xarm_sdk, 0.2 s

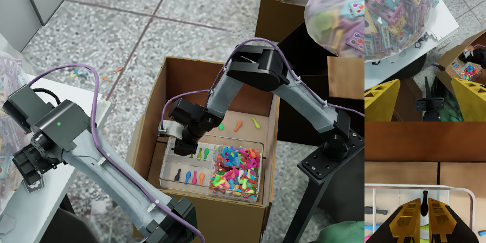R 368 -41 -151, 32 29 -90, 68 -74 0, 9. L 277 349 303, 46 -2 -89, 0 -100 2, 93. Camera -279 463 1094, 47 -38 -80, -63 -78 0
right.set_servo_cartesian([368.5, -41.1, -150.7, 179.9, -25.7, 42.7])
right.set_gripper_position(86)
left.set_servo_cartesian([277.2, 349.3, 303.0, 178.7, -27.6, 0.5])
left.set_gripper_position(850)

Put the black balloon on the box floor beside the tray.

right.set_servo_cartesian([343.8, -61.0, -119.2, 180.0, -23.3, 42.6])
right.set_gripper_position(0)
left.set_servo_cartesian([277.2, 349.2, 303.1, 178.7, -27.6, 0.5])
